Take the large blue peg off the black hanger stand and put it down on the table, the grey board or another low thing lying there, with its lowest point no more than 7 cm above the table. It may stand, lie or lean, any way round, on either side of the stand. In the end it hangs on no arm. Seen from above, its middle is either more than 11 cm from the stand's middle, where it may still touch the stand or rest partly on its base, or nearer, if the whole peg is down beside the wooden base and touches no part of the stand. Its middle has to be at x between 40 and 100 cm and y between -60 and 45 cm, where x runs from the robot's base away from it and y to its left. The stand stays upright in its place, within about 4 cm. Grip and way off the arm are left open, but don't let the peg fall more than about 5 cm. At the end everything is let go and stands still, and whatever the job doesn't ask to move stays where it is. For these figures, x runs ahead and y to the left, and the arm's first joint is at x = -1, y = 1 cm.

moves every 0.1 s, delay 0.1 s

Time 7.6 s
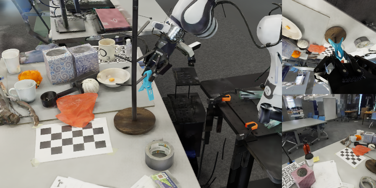C533 R508677552450581469557504418036e623554583

R503502498499500499467
R503502498499499499468
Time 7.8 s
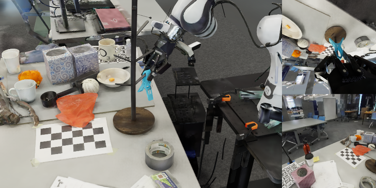C533 R507677552450581469557504418033e623555583

R503502498499499499468
R503502498
R503502498
R503502498
R503502498
R507498501
R512494504
R517490509
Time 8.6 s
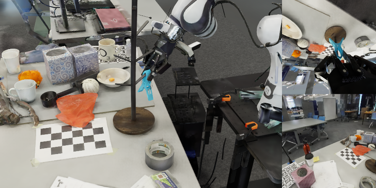C533 R508677552450581468557503418033e624555583

R521486512
R522485516
